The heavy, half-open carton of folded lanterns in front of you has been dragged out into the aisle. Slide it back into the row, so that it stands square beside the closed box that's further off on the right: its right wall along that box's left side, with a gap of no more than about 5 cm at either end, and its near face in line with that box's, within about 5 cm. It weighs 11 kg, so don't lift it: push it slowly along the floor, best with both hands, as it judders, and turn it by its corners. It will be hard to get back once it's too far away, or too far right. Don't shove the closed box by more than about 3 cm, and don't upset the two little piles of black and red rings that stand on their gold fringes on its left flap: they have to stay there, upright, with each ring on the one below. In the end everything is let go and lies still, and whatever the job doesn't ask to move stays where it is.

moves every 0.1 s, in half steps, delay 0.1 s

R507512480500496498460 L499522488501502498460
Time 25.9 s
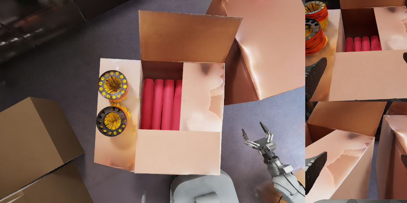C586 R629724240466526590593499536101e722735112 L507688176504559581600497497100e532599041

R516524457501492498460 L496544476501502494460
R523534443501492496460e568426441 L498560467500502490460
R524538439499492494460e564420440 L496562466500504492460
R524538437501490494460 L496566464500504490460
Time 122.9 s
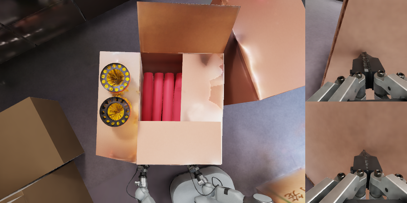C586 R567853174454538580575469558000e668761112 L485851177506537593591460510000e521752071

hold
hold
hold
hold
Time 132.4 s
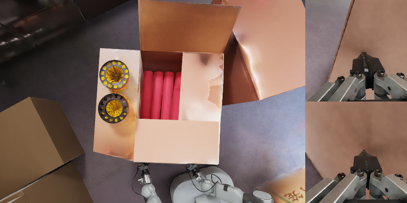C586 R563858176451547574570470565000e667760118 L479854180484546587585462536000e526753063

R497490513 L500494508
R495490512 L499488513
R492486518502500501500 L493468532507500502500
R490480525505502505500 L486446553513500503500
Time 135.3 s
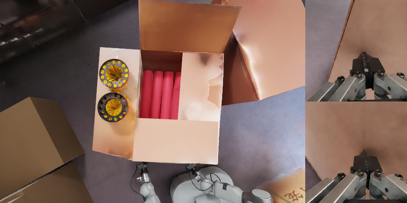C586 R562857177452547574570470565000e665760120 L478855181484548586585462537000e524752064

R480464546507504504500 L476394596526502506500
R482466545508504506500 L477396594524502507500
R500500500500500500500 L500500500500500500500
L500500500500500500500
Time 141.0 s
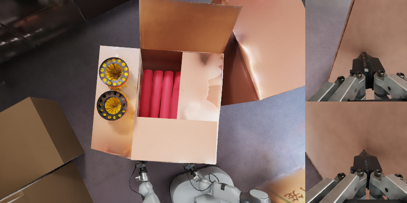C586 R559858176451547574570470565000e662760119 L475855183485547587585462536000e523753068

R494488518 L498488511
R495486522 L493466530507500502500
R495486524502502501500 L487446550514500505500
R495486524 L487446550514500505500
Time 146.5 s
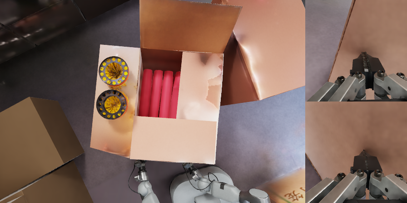C586 R557857178451547574570470565000e661760120 L474853184484547587585462536000e522752068

R499498504
R501498504 L500496502
R501498504 L500496502
R503504497 L503510495
R505510488502502500500 L505522486498502500500
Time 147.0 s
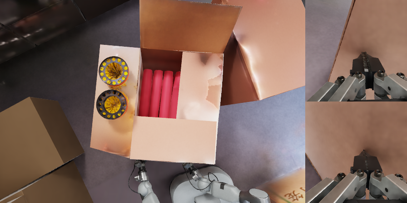C586 R557857178451547574570470565000e661760120 L474853184484546587585462535000e522752069

R505506495 L504516493
R501502504 L502508501
R497494513 L499502506
R495490515 L499496513
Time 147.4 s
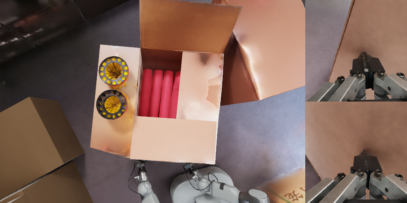C586 R557857178452546574570470565000e661760120 L474853184485546587586462535000e522752069

R494486520 L495476532504500501500
R492482529503502503500 L490454552511500502500
R492482529505504503500 L490454552511500502500
R490474537505504505500 L486434569515500505500
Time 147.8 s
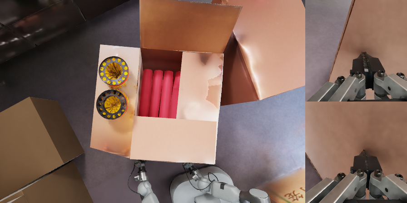C586 R557857178452547574570470565000e661760120 L474853184485547587586462535000e522752068

R488468546507504504500 L480410589522500505500
R488468546505504505500 L480412587522500505500
R484464553508506506500 L478402598524502507500
R500500500500500500500 L500500500500500500500
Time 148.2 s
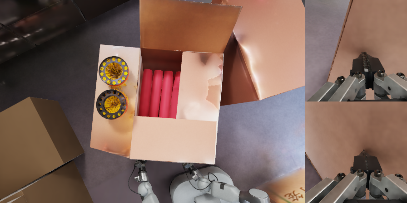C586 R557857178452548574570470565000e661760120 L474852184486546588586462534000e522752067

L500500500
R501502498 L497496505
L500506492
L500506492
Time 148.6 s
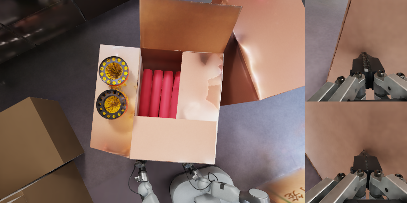C586 R557857178451547574570470565000e661760120 L475852184485546588586462534000e522752067

L500506492
L501506494
L501506494
L499506494
R500502482 L498506474
R500500465 L497506453
R516504463500500502500 L524512453500498500500
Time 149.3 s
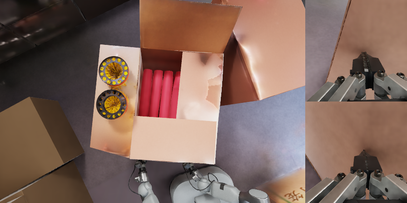C586 R557857177452547574570470564000e661760119 L475851182485545588586461534000e523752065

R534504471503500503500 L554514467
R539508484 L561512481502498500500
R540508488502500501500 L562512485
R539502493 L567514488500498500500
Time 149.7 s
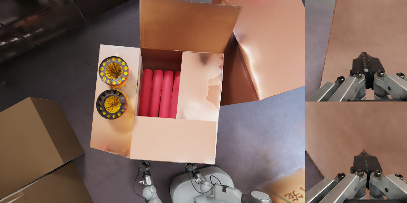C586 R564858173452544576572470563000e666760117 L484852177483543588585462535000e528753058

R537506491502500500500 L561514490502498500500
R537504493504500501500 L563514489
R539502491 L565514489500496500500e523504484
R543510492502500501500 L561514490
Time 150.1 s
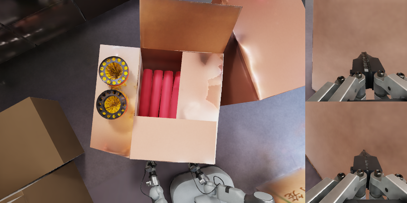C586 R571858172452542577572469562000e670760116 L494853176481542589585461537000e533754056

R539508493 L568516490502500500500
R541506490502498501500 L567514488502496501500
R540506495504500501500 L563518487
R539508499 L562516493500498498500
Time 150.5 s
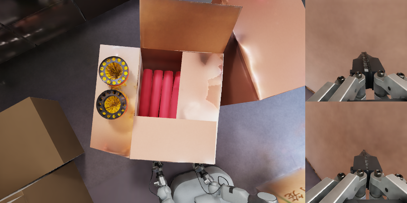C586 R580860171452540578573469561000e675759115 L506855175478540589584461538000e539755054

R541506500502500501500 L564512499502498500500
R542506502 L566514501502498500500
R523506509 L532514503
R502502516 L507512511e489502513
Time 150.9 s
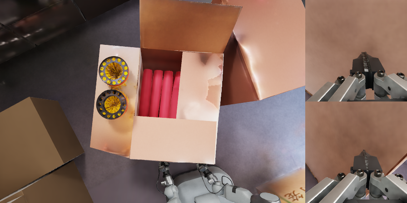C586 R588861172452538579573468560000e678759115 L518856176477538590583460539000e545756055

R503498522 L504504518e484500510
R507498521 L513498513
R510498516 L514498509
R508496517 L514498509
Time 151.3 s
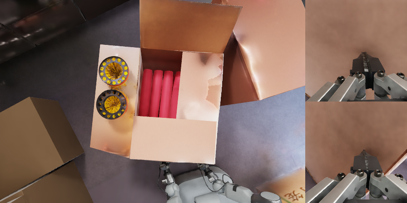C586 R589861175452538579573468560000e679759116 L518855180476538590583460539000e544757056

R518494531504504501500 L517496510500504498500
R527492545506508499500 L522492515503506497500
R537488561507512496500 L528486524506508499500
R549486577509514496500 L536480530506508499500
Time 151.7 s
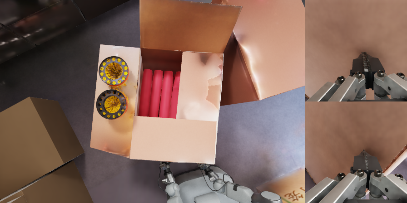C586 R589861176451538579573468560000e679758117 L519855180476538590583460539000e544757056

R555484584512514497500 L539476534506508499500
R561482592512516497500 L544474537508508498500
R563482594509516496500 L546474538508508498500
R565482593509516496500 L548474538508508498500
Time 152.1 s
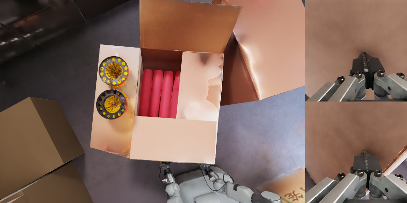C586 R589861176450538578572468561000e679758117 L519855180476538589583460539000e544757056

R568482597511516495500e516494515 L552474539508508498500
R571482598512518497500 L555474540508508498500
R574482602512518497500 L557474540507508496500e501504512
R576482601511518495500 L557474542507510496500e499502513
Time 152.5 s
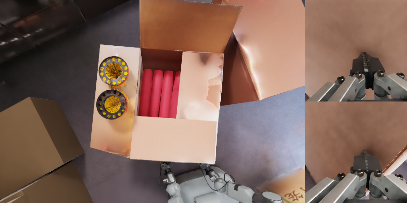C586 R590861176449537578572468562000e681758116 L519854181474538589582460541000e544757056

R574480602509518496500 L557474542508512498500
R576480605511518495500 L559474541508510498500
R578480605512518497500 L560474543508510498500
R576480605512518497500 L557474542508508498500
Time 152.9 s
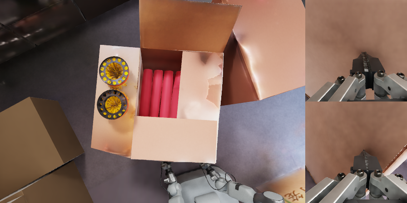C586 R591861177449538577571468563000e682758117 L521854181474538589582460541000e544757057

R574480604511518495500 L557474542507508496500
R574480604511518495500 L557474542507510496500
R576480605511518495500 L558474544507510496500
R579480609511518495500 L562474545507510496500
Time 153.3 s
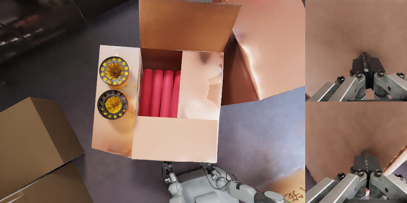C586 R592861178448538576570469564000e683757118 L522854181472538588581461542000e545757057

R582478610511518495500 L564474544508510498500
R582478612511518495500 L564474544508510498500
R579478609512518497500 L562474545509510496500
R577478607512518497500 L558474544507510496500e500504516
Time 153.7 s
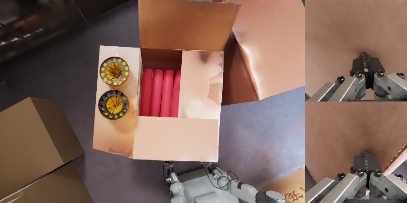C586 R594861179447538576570468564000e684757118 L524854182472538588581461543000e546757057

R500500500500500500500 L500500500500500500500
R500500500 L500500500500500500500
R501500506 L496498501
R499498504 L496498501
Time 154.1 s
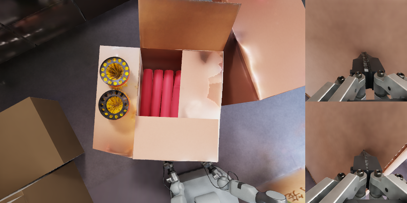C586 R594861179447538576570468564000e685757118 L524854182471538588581460544000e545757057

R501498506 L496498501
R501500506 L496498501
R501500506
R501498506
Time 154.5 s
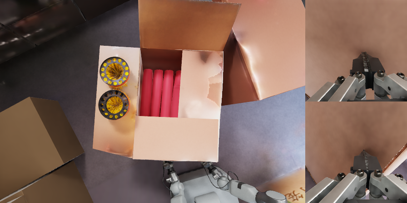C586 R594861179447538576570468564000e684757118 L524854182472538588581460543000e545757057

R501498506
R491498498500506502500 L494508493500506500500
R482498492500510502500 L492518485499510502500
R487498499500508502500 L496512493499506502500
R501500506 L508506500
R515502513 L516498508
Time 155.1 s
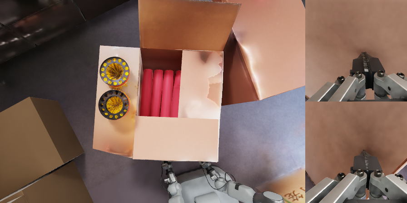C586 R592860179451537579573469560000e681758117 L522855181475537590583461539000e543757058

R514500515 L519496512
R526498533503504497500 L523490517501504498500
R541496552505510495500 L527482526505506497500
R553494566507512494500 L533476533507506496500
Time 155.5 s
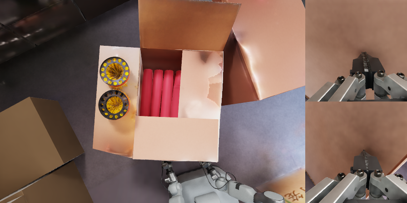C586 R593860179450537578573469561000e682758117 L522854182474538589583461540000e543757057

R565492581509516494500 L537468543510508498500
R577490597510518491500 L543460551512508497500
R588488611512522491500 L547452559514508497500
R600486624514524490500 L553446568514510497500
R600486624513524493500 L553448566514510497500
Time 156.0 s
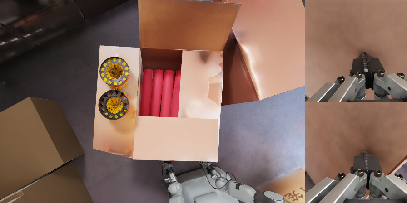C586 R593860180452536580573466560000e682758117 L522854182475538589583460540000e543757057

R500500500500500500500 L500500500500500500500
R500500500500500500500 L500500500500500500500
R513498521 L511498512
R505502503 L512502505
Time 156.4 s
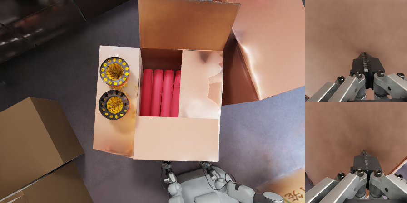C586 R593860179452536580573467559000e681758116 L521853182474537589583461540000e543757057

R499500496 L510506500
L510506500
R499500496 L510506500
L510506500
L510506500
L510506500
L510506500
L510506500
L510506500
R497502497498498500500 L520520491497502497500
R492504494496496501500 L529532485495502495500
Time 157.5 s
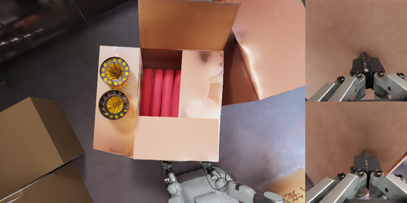C586 R593860178451537579573468560000e682758116 L521853182474536590583460539000e543757058

R499502502 L531526491493502496500
R507498513 L520508499
R511498520 L514494507
R511496520 L514494509
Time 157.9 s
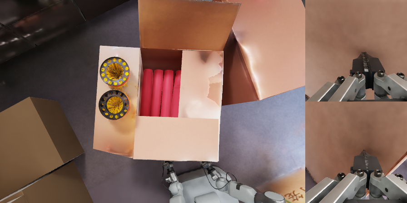C586 R594861179450538578572469562000e683757117 L524856182475539589582460541000e544757058

R520494534504504499500 L521486518504504499500
R530494548507508496500 L525478527508506498500
R542492564509512494500 L529472534510506498500
R553490578509516494500 L535464543510508500500
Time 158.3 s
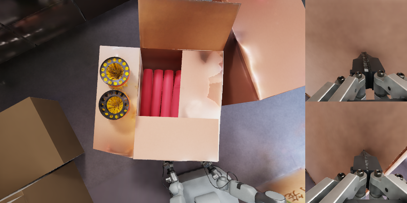C586 R594861180449538578572469562000e684757117 L524856182475539588582460541000e544757058

R565488593511518493500 L539456552512508499500
R577486607512520491500 L543448560514510499500
R589484623514522490500 L551442568516510498500
R588484621513522493500 L549444567516510498500
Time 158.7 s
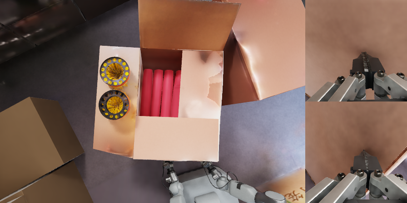C586 R595861180450538578571467562000e684757117 L525856182475539589582460541000e544757058

R584484620511522495500e510494518 L546444565516508498500
R590482629513522493500e513492520 L548438571518508498500
R590482629513524493500 L546438571518508498500
R583482622511522493500 L539438567516508498500
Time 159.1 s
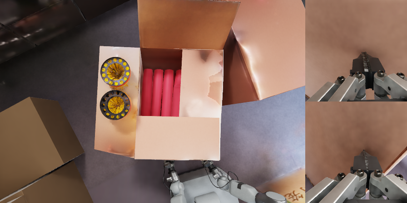C586 R597861180451537579572466561000e684757116 L527855183476539589582459540000e545757058

R500500500500500500500 L500500500500500500500
R500500500500500500500 L500500500
R505498532502506500500 L493498506
R508496533504504499500 L493498504
